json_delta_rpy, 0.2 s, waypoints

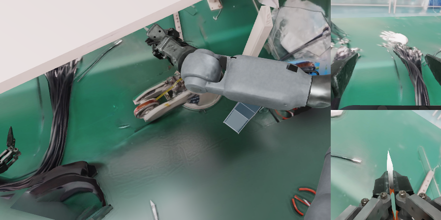R 700 -148 148, 81 14 -57, 42 -81 41, 8. L 540 335 236, 93 -26 -28, -27 -96 2, 88. Camera 116 46 1174, 31 -13 -94, -38 -92 0

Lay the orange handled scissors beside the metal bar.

{"right": {"position": {"x": 31.8, "y": -4.3, "z": -42.0}, "rotation": {"roll": 4.2, "pitch": 6.2, "yaw": -4.5}, "grip": 0.00}}
